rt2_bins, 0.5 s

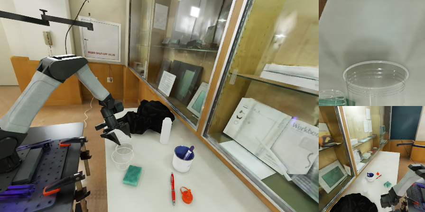R 398 83 64, 31 -47 -83, 83 56 -1, 74. Camera 283 -463 527, 43 80 -41, 90 -42 13

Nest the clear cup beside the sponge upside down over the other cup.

0 128 129 154 150 124 121 1
